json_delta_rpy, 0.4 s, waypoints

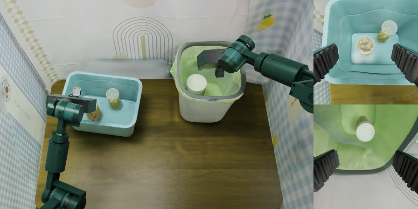R 651 -180 363, 36 14 -92, -13 99 10, 80. L 573 308 241, 50 -6 -86, -14 -99 -2, 80. Camera 27 23 1333, 44 0 -90, -1 -100 0

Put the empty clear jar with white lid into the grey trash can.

{"right": {"position": {"x": -1.0, "y": -0.9, "z": 4.2}, "rotation": {"roll": -0.1, "pitch": 0.1, "yaw": 0.0}}, "left": {"position": {"x": 0.6, "y": 0.0, "z": 0.3}, "rotation": {"roll": 0.1, "pitch": 0.2, "yaw": -0.1}}}
